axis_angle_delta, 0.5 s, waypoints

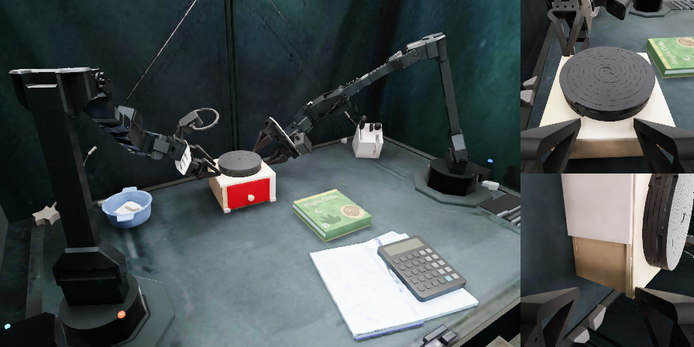R 319 -20 70, 10 80 -59, 8 59 81, 55. L 273 147 98, -12 -86 -50, -99 13 0, 55. Camera -478 415 509, 77 -42 -48, -48 -88 -1

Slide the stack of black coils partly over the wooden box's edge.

right position: -0.2 -1.6 2.1; rotation: -0.94 0.27 0.20 0.3
left position: -0.7 -3.6 -0.2; rotation: 0.87 0.35 -0.34 1.0
